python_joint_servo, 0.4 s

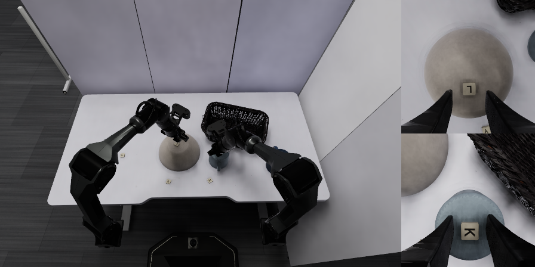R joints 33 96 -58 1 40 -2, 308 -116 102, 28 18 -94, 51 -86 -1, 36. L joints -34 106 -88 0 65 4, 345 67 141, 16 -11 -98, -57 -82 0, 36. Camera -142 -29 946, 53 -1 -85, -1 -100 0
right.servo_j([0.581, 1.674, -1.010, 0.019, 0.690, -0.039])
right.gripper.move(0.036)
left.servo_j([-0.592, 1.848, -1.538, 0.005, 1.127, 0.074])
left.gripper.move(0.036)

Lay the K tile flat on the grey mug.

right.servo_j([0.568, 1.617, -1.046, 0.014, 0.785, -0.037])
right.gripper.move(0.061)
left.servo_j([-0.592, 1.714, -1.378, 0.012, 1.103, 0.072])
left.gripper.move(0.100)
